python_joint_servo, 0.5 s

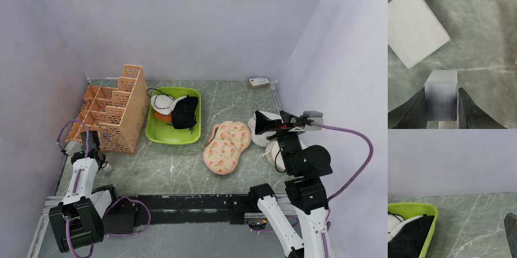R joints 14 23 55 -21 6 10, 191 -270 430, 97 13 20, 18 -96 -20, 90. L joints 15 53 26 -38 -26 -49, 167 402 59, 26 52 -81, 93 -36 6, 22. Camera -188 1 957, 52 -4 -85, -2 -100 4
right.servo_j([0.247, 0.399, 0.965, -0.373, 0.097, 0.182])
right.gripper.move(0.090)
left.servo_j([0.256, 0.923, 0.459, -0.672, -0.449, -0.858])
left.gripper.move(0.022)

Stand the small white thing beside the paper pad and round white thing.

left.servo_j([0.242, 0.975, 0.393, -0.564, -0.509, -0.876])
left.gripper.move(0.000)
